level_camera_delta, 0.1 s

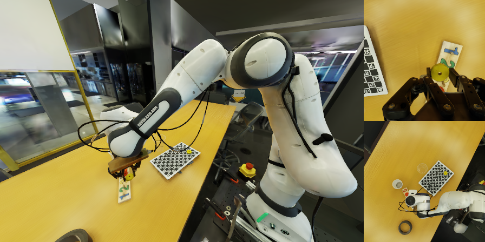R -243 473 353, 1 100 -3, -78 -1 -63, 37. Camera 556, 1 43 90, 100 -3 0

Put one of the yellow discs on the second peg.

R474521489503502501463
